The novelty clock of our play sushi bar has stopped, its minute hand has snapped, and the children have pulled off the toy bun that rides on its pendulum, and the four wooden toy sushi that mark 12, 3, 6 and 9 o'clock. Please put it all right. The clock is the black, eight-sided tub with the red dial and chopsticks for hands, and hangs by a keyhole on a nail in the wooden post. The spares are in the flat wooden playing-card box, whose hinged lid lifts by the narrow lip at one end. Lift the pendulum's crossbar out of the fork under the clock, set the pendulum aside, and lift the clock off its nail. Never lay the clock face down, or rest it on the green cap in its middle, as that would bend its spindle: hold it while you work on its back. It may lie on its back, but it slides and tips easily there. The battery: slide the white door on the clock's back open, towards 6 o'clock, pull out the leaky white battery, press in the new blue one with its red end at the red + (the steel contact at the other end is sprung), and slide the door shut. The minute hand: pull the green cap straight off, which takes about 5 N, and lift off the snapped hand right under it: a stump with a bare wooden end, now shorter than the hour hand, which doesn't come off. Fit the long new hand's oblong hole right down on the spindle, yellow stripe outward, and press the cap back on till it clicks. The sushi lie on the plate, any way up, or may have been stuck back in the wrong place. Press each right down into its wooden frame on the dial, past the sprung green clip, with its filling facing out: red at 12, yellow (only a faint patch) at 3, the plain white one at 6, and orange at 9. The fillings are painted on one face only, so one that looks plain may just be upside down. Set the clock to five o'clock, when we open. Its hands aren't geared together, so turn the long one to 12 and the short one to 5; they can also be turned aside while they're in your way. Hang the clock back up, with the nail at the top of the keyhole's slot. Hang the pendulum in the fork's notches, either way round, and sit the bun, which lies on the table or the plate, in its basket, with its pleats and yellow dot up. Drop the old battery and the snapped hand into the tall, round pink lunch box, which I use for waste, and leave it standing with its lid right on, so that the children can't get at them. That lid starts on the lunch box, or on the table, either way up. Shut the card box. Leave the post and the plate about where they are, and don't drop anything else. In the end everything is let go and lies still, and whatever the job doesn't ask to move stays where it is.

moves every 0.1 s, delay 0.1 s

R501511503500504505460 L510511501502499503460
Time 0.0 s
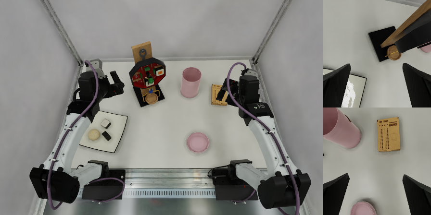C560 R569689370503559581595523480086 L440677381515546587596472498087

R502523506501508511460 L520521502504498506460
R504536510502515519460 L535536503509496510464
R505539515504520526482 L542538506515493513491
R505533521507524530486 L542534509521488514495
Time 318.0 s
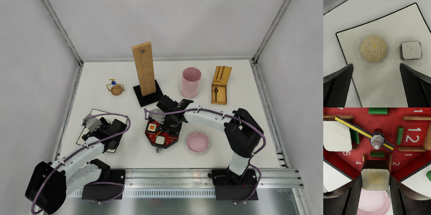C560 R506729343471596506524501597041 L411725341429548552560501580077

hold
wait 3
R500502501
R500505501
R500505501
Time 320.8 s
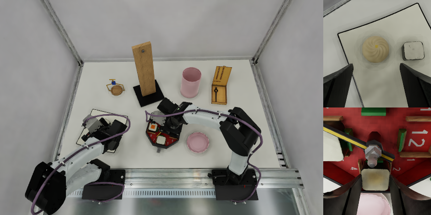C560 R507734344473596506525501597041 L410725340429547552560501580077

R496509500
R496509500
R496509500
R496509500
R496510500
R496509500
R496509500
R496509500
R496509500
R496509500
R496509500
R496509500499500501514
R496509500499500501510
R496509500499500501510
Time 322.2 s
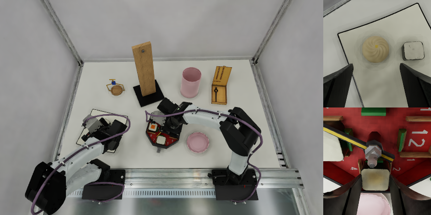C560 R507734344473596506525501597045 L410725340429547552560501580077

R497509499
R497507499
R497506498
R497504498
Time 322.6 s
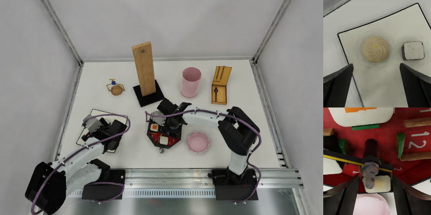C560 R507736344473596507525500597050 L410725340429547552560501580077

R497503497
R497502497
R497501497
R491490502501499504500
R485478507504499507500
R486478506504499507500
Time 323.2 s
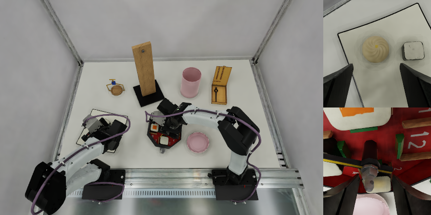C560 R507736344473596507525500597050 L410725340429547552560501580077

R487480505503499507500
R489482504502499506500
R491484503502499505500
R492486502501500504500
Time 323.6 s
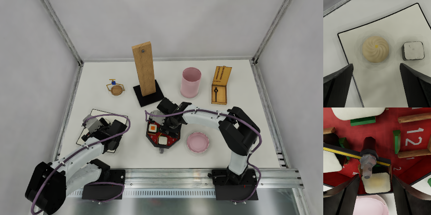C560 R506735345472596508525499597050 L410725340429547552560501580077

R493486501501500503500
R493487501501499503500
R494487500501499503500
R495488500
R495489499500500502500
R496481499
R497473498
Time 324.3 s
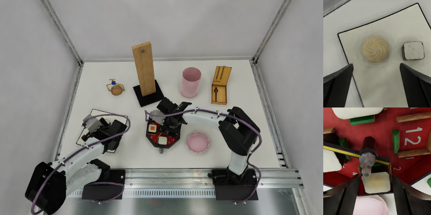C560 R506735345471595508525499597050 L410725340429547552560501580077

R498465497499499501500
R500460495498499500500
R502455495498496499500
R501451496499492500500
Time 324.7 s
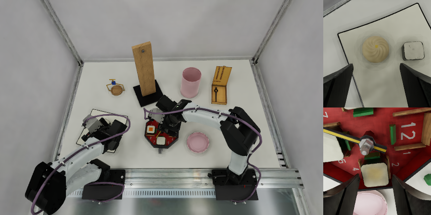C560 R505729346473596507525500597050 L410725340429547552560501580077

R498453496499482499500
R496457497499472499500
R492464496499465498500
R491474494498461497500
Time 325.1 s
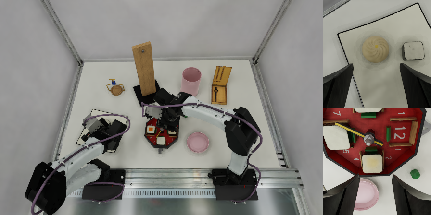C560 R503719348472596505510498599050 L410725340429547552560501580077

R490484491497459494500
R489488489496458494500
R486487488497457495500
R484486485497456496500
